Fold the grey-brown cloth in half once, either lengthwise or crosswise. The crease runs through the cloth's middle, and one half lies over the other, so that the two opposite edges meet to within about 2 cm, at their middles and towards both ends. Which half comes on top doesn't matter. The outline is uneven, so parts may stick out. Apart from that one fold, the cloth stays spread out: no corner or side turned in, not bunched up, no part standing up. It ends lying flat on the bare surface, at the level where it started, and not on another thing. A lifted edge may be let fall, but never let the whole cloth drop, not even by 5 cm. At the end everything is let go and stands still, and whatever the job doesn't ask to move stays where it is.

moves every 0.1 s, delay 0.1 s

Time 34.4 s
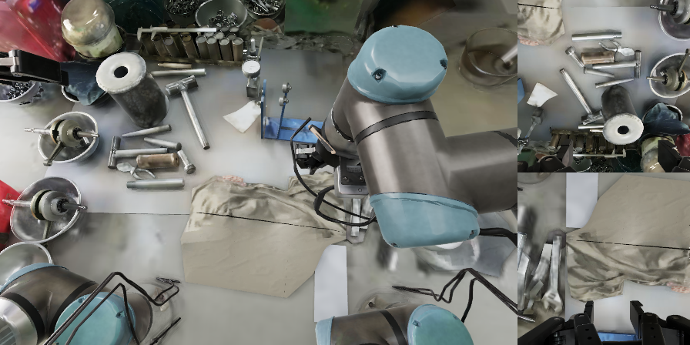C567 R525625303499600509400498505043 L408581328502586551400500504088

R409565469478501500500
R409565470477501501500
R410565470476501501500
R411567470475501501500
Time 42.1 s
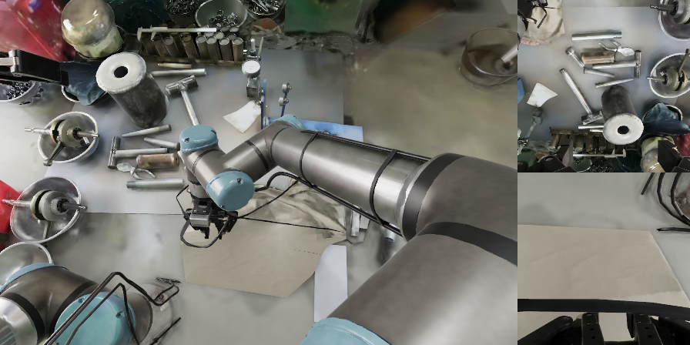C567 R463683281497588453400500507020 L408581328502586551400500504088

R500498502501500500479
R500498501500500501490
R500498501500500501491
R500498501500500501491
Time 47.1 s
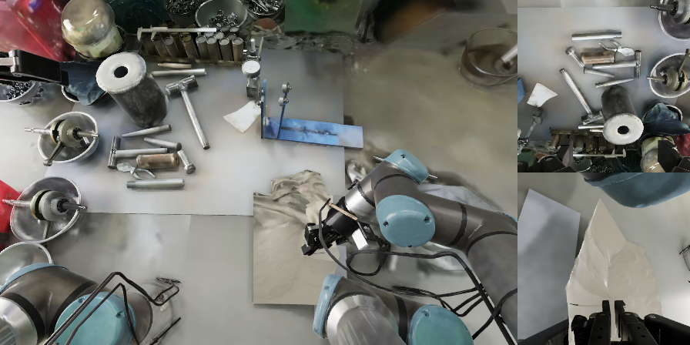C567 R523673270446574460418442504009 L408581328502586551400500504088

R501498501500500500519
R502497502500500500519
R504492504500500498512
R507488506500500495500
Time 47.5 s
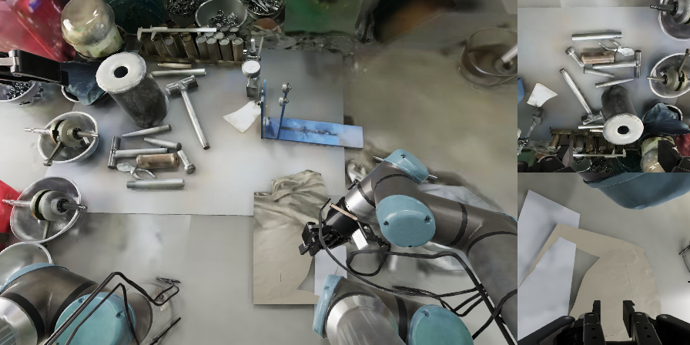C567 R523673270446574460418442504027 L408581328502586551400500504088

R513474513499500490500
R517461520498500485500
R522445531498500481500
R524433539498500478500
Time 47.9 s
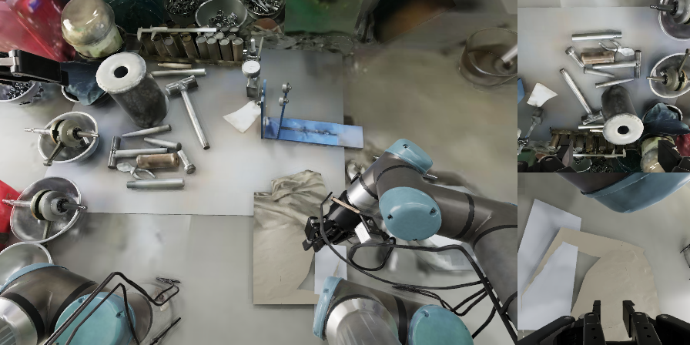C567 R526668273451577459415448505027 L408581328502586551400500504088

R523430543498500479500
R521431544498500481500
R516444537499500487500
R512456530499500491500
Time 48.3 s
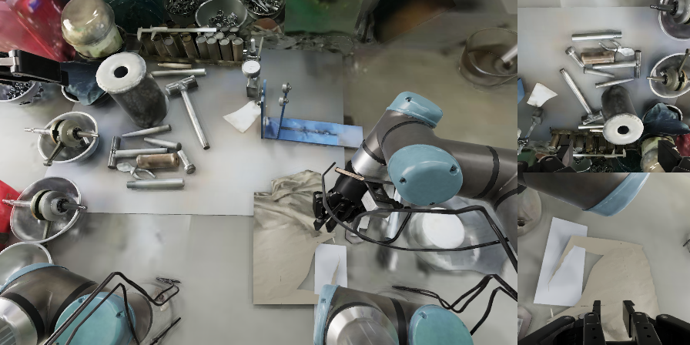C567 R531652282465583458407464506027 L408581328502586551400500504088

R508471520500500495500
R505483513
R503491507
R502496504
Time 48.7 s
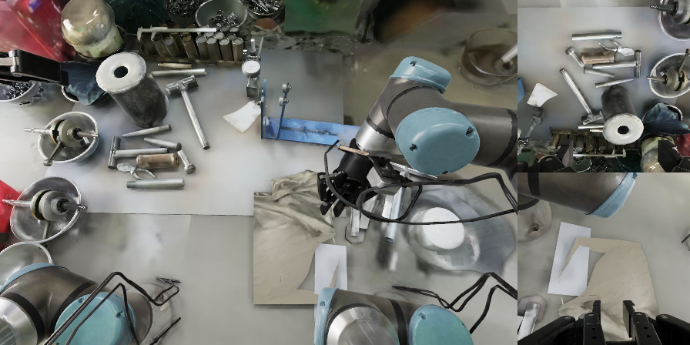C567 R534644288469585457405469506027 L408581328502586551400500504088

R501498502
hold
hold
hold
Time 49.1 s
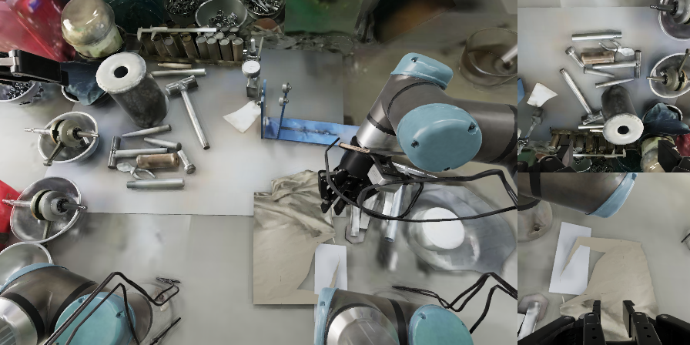C567 R534643288470585457405469506027 L408581328502586551400500504088

hold
hold
hold
hold
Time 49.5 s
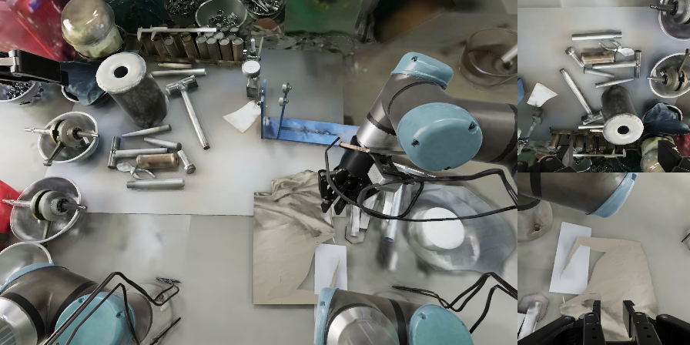C567 R534643289470585457405469506027 L408581328502586551400500504088

hold
hold
hold
hold
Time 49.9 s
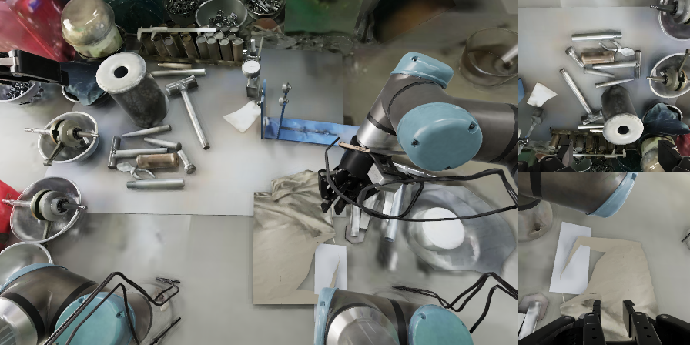C567 R534643289470585457405469506027 L408581328502586551400500504088

hold
hold
hold
hold
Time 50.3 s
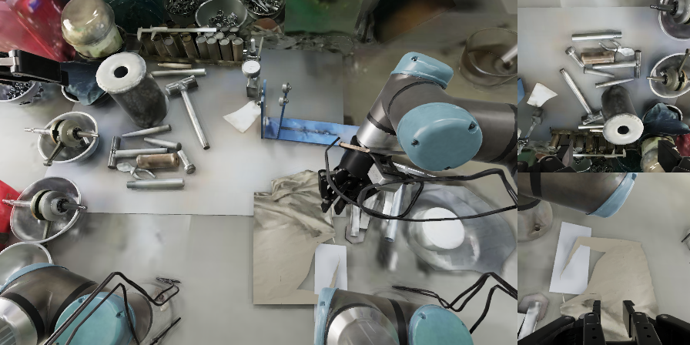C567 R534643289470585457405469506027 L408581328502586551400500504088

done
